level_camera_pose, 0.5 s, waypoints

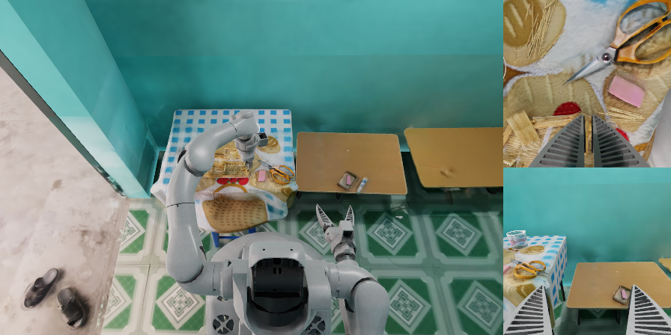R 310 1159 490, 3 36 93, 100 2 -4, 119. L -40 1232 735, 2 100 0, 36 0 -93, 10. Camera 1502, -2 86 51, 100 2 0
R577790373503536593600502496119 L490808434502600500536500407010

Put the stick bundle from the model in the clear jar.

L489808434502600500536500407000
